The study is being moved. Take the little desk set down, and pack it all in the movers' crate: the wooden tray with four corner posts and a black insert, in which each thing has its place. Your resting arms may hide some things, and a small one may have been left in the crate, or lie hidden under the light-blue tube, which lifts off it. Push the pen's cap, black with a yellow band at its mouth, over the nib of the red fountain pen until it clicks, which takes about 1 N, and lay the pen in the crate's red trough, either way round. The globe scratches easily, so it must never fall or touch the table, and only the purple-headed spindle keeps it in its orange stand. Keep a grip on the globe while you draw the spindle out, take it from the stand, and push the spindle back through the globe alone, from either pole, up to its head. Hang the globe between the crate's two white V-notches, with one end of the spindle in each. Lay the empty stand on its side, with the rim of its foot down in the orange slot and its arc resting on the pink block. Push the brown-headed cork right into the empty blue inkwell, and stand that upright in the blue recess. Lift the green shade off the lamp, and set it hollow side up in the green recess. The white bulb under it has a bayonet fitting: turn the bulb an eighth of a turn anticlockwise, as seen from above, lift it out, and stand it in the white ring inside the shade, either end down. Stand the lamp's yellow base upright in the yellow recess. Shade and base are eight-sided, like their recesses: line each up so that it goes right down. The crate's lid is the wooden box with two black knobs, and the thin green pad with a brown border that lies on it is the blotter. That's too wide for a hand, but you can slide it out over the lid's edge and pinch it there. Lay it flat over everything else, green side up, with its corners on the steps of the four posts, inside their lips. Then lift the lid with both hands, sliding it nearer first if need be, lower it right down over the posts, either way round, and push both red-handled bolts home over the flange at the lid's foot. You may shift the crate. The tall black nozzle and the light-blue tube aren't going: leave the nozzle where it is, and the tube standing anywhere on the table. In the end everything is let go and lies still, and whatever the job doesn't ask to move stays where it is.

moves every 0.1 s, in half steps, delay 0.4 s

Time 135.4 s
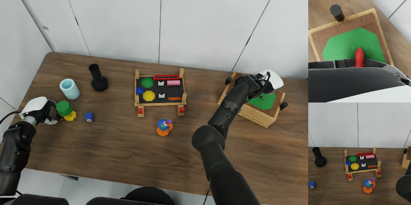C561 R604688370479594527577499564016e542660302 L396705345549587501498500600015e385674251

hold
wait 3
R498476500500498498491 L487480495
R496452500500498496491 L475460493
R484448498503486472491 L469428491497510508490
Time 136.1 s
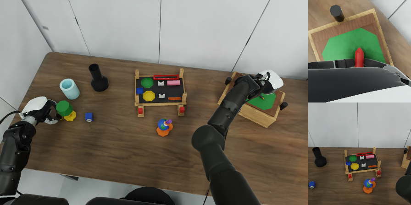C561 R603688370479594527577499564016e541660302 L396705345549587501498500600015e385674251

R474448501510472447491 L471406491493520513490e456448521
R449472494511464438491 L504388496494536515490e450430542
R435498479509462441491 L537376504493548513490
R424502470510460443491 L569390506495554509490
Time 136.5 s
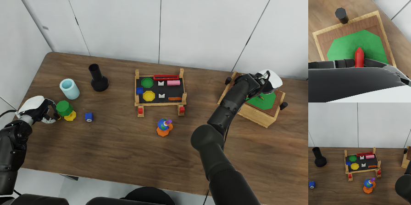C561 R601683370483595526574495567016e538662299 L394700344551586498500503600015e381670253

R420496467512456444491 L587408508498552504490
R413492464514454446491e516588373 L607430504499548494490e479432563
R411494458516452450491e544582370 L615444501499548490490e487438562
R406494452516448448491 L608454498497544490490
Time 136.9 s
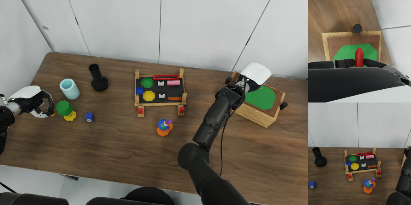C561 R591677371511593534549465580016e531672288 L398683342545587480524510596015e374659259

R407494446514448450491 L614456497496544486490
R403494445515446454491e576542393 L620456496498542484490e525478576
R403492445515446456491e594530405 L626458496498542482490e529478577
R405492442515446456491 L622460492498542486490
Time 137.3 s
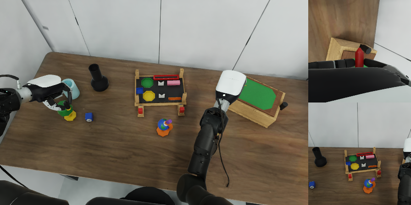C561 R570673365528578555499443582016e533688264 L422669340540582460559510580015e372648273

R405490440515446458491 L624460492498540486490
R402490439514444460491 L629460487496542486490e561486590
R404492436514444462491e603490464 L631458487497542488490e565474591
R406492434514442464491e610482479 L627458488499538494490
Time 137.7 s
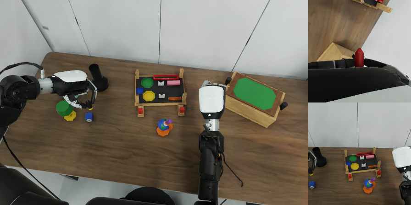C561 R553671357526564572459440568016e544694248 L443663338537576447578505562015e377646286

R406496432516440464491 L629456485502538496490
R414498433514444466491 L630454479502538500490e597454590
R418502437513446468491 L632452479502536504490e600438587
R431500443511452473491e588460534 L619452482507530509490
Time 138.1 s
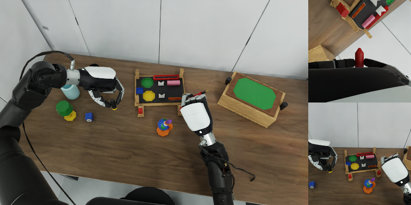C561 R534668346510551585424449539016e560694240 L467657335527571435592501539015e388644302

R444504450509458475491e587456542 L611452483510526513490
R457506459507466477491 L593458483512522517490e592416552
R466504466508472481491 L579462487514518517490e579406539
R475502473507478487491 L549486492512510513490
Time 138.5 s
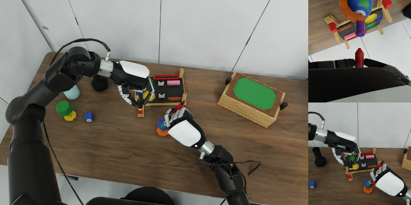C561 R517669333486544589407464503016e575690240 L490649331510571431599502516015e406636318

R481504478505484489491e539470528 L528508495509506509490
R486504485503490490491e539470528 L511522495505502506490
R491504489503492492491 L504522498e490476499
R495498491504492496491 L500516500e484470498
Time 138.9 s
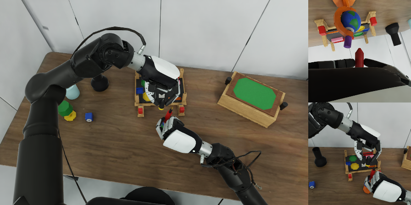C561 R509670326471543586405476480016e586684247 L507642327492577436599511501015e423624328

R495498493502494498491 L490514503
R497498494 L494504503
R498498496e513488509
R500498496e513488509
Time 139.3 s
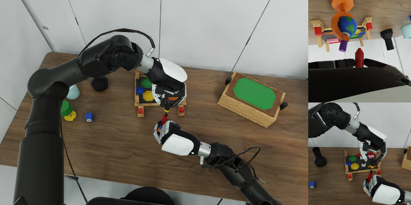C561 R507671324469544584405481475016e590680250 L509647326490576436599514501015e425620328

hold
hold
hold
hold
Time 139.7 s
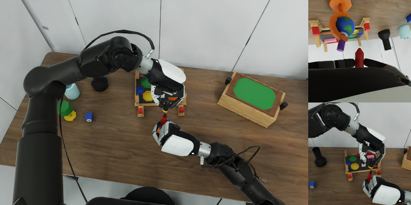C561 R506671323467544584406481472016e591680251 L509647327490577437599514501015e424618328

hold
hold
hold
L504502502496500502490
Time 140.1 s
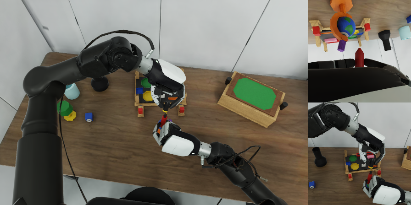C561 R506671323467544584406482473016e592679251 L508646327490577437599514501015e424618328

L508506503494502505490
L511508505493502507490
L513510505493500507490e521478506
L510506503494500505490e512478503
L503502506
hold
